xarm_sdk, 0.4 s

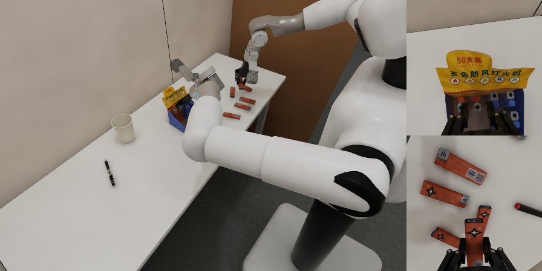R 533 -316 91, 21 -2 -98, 73 67 15, 24. L 643 6 108, 67 -1 -74, -2 -100 -1, 28. Camera 64 535 750, 44 -51 -74, -77 -64 -1
right.set_servo_cartesian([533.3, -315.9, 91.1, 171.5, 9.1, 131.0])
right.set_gripper_position(287)
left.set_servo_cartesian([642.6, 5.8, 107.6, -179.6, -42.0, -1.5])
left.set_gripper_position(327)

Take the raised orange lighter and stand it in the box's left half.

right.set_servo_cartesian([521.1, -254.3, 108.8, 166.2, 17.9, 145.0])
right.set_gripper_position(0)
left.set_servo_cartesian([626.3, 4.7, 145.6, -186.1, -38.8, -4.8])
left.set_gripper_position(352)
